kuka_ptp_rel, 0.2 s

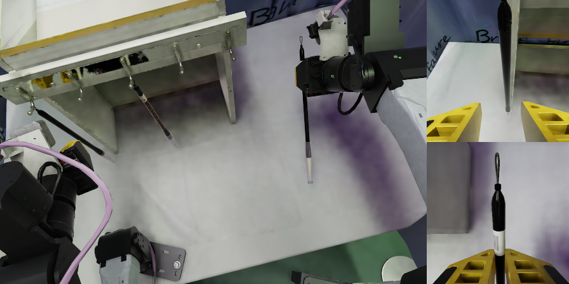R joints 16 98 86 -44 -19 0, 405 -62 190, 42 45 -79, 42 -86 -27, 7. L joints 28 23 48 -54 -7 -1, 153 333 259, 72 51 -48, 56 -83 -4, 32. Camera 60 -6 719, 31 17 -93, 20 -97 -11

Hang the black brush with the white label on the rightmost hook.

R: PTP_REL {A1 -0.28, A2 -3.82, A3 -3.97, A4 5.46, A5 -4.75, A6 -2.71}
R: GRIP(0.0)
L: GRIP(31.7)
